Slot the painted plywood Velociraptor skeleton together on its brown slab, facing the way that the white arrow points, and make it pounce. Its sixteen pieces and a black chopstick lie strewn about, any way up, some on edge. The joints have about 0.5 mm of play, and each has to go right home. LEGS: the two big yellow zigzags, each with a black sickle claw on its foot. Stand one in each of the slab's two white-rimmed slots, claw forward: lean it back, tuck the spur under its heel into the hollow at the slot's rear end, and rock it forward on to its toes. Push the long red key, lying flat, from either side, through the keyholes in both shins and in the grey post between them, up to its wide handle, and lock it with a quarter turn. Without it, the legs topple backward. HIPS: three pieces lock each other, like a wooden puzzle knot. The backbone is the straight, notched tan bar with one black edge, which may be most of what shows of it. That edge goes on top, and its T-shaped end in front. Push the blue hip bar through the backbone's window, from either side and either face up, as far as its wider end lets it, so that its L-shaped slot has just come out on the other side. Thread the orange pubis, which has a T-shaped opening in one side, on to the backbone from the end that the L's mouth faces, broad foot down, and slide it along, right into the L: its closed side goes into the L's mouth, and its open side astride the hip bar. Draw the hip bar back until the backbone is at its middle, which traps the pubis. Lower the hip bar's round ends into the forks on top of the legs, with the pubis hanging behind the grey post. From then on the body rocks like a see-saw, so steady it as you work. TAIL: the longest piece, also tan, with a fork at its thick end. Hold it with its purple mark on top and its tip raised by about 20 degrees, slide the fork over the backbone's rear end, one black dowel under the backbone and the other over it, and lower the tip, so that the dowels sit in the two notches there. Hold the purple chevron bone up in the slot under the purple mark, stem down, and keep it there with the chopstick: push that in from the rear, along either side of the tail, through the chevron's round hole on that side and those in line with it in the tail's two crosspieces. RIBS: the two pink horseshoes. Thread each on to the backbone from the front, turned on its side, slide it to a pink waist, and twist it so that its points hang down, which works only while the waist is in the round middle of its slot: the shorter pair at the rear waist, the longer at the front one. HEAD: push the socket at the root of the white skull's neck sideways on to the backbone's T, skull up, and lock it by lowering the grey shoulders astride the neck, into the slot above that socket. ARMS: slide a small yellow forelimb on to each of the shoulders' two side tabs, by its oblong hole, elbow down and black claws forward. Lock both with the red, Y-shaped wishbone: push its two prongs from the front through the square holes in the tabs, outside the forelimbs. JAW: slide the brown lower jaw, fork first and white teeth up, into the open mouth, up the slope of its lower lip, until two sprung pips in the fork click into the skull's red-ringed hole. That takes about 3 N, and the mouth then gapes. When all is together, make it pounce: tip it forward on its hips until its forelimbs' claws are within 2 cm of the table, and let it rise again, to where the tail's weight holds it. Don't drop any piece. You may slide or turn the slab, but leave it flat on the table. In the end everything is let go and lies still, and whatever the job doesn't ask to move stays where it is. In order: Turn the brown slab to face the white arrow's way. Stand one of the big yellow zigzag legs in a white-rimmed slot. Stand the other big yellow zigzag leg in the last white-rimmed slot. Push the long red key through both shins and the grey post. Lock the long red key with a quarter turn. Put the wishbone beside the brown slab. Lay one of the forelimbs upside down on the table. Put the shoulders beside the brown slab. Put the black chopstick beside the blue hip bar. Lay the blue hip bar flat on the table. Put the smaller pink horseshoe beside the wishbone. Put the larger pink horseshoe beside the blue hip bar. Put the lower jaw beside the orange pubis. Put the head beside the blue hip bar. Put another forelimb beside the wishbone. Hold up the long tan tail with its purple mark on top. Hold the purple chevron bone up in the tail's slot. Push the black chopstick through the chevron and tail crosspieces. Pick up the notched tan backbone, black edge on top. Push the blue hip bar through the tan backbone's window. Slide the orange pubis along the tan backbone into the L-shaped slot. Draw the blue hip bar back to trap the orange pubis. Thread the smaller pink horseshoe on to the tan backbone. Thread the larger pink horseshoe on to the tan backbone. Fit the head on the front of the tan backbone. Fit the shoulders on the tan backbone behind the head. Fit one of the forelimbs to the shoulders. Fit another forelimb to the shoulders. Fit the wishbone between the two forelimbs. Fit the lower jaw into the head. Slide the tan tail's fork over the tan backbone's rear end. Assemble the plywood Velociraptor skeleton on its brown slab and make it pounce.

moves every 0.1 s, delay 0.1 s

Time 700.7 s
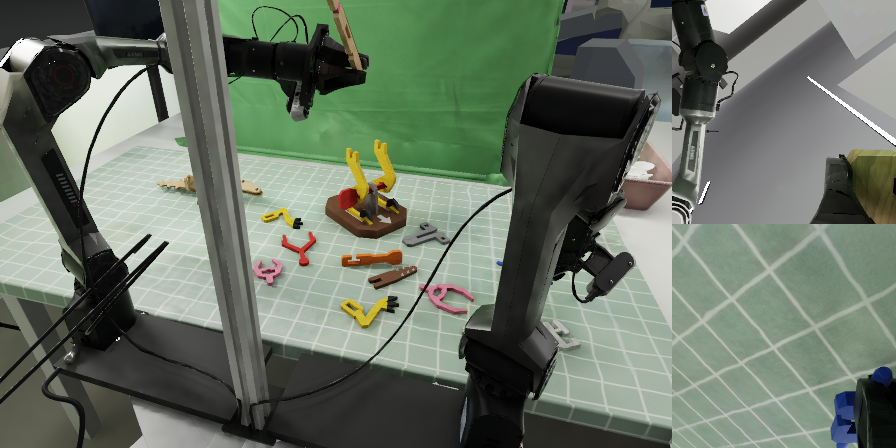C533 R590622397514590541425537445007 L511540423598506483517439578024

R521459521512495476495
R517456523514494476495
R512453525515493477495
R508450526516492478495
